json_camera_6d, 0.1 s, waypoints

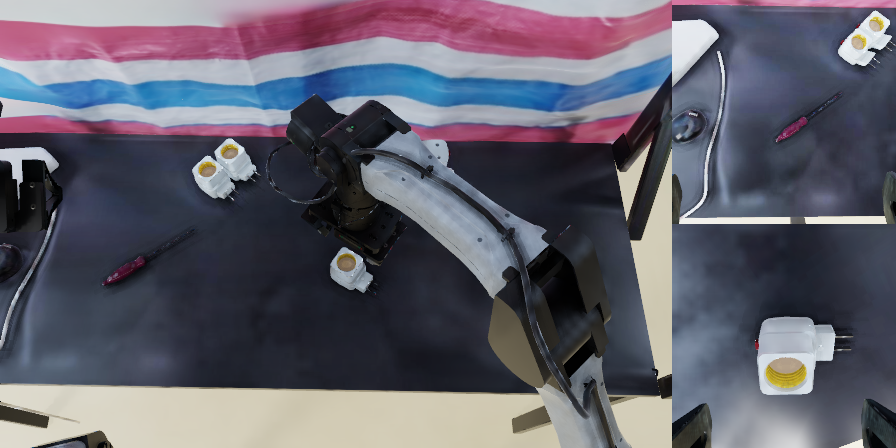R 20 24 834, -4 46 88, 83 51 -22, 73. L -346 -32 640, 4 -8 100, 100 0 -4, 98. Camera 877, -2 -40 -92
{"right": {"position": [0.020, 0.024, 0.834], "rotation": [0.551, -0.728, 0.409, 0.833, 0.506, -0.223], "gripper": 0.073}, "left": {"position": [-0.346, -0.032, 0.640], "rotation": [-0.004, -0.997, -0.079, 0.999, -0.001, -0.037], "gripper": 0.098}}

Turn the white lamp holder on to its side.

{"right": {"position": [0.021, 0.028, 0.835], "rotation": [0.554, -0.722, 0.414, 0.832, 0.500, -0.241], "gripper": 0.072}, "left": {"position": [-0.346, -0.032, 0.640], "rotation": [-0.004, -0.997, -0.079, 0.999, -0.001, -0.037], "gripper": 0.098}}
